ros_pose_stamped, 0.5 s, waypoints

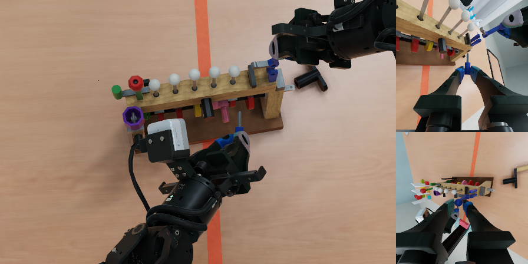R 356 -97 211, 19 59 -78, 12 -81 -58, 14. L 265 -38 141, 75 -52 -41, -10 -69 72, 10. Camera 40 25 918, 30 -2 -95, -6 -100 0
right_pose: {position: {x: 0.3564, y: -0.0973, z: 0.2111}, orientation: {x: -0.944, y: -0.026, z: -0.110, w: 0.309}}
right_gripper: {position: 0.0139}
left_pose: {position: {x: 0.2654, y: -0.0380, z: 0.1411}, orientation: {x: 0.830, y: 0.121, z: 0.396, w: 0.373}}
left_gripper: {position: 0.0100}

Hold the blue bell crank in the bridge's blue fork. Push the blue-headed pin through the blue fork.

right_pose: {position: {x: 0.3561, y: -0.0963, z: 0.2111}, orientation: {x: -0.943, y: -0.027, z: -0.107, w: 0.314}}
right_gripper: {position: 0.0000}
left_pose: {position: {x: 0.3031, y: -0.0912, z: 0.1542}, orientation: {x: 0.807, y: 0.240, z: 0.333, w: 0.424}}
left_gripper: {position: 0.0000}
